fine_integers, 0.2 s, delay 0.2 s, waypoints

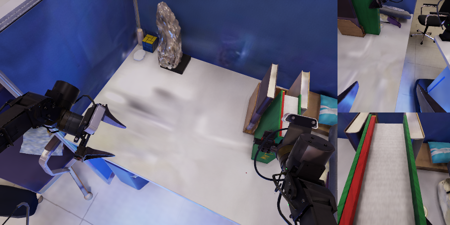R 504 -327 176, 84 -5 -54, -5 -100 1, 56. L 367 125 193, 3 -92 -40, -100 -4 3, 87. Camera 166 -77 747, 50 13 -86, 24 -97 0
50375,-32673,17642,27263,-602,14850,5620,36723,12495,19332,15497,-14618,9853,8653

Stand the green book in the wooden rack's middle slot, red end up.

50458,-32668,17717,27202,-519,14995,6785,36677,12482,19330,15482,-14646,9858,8772
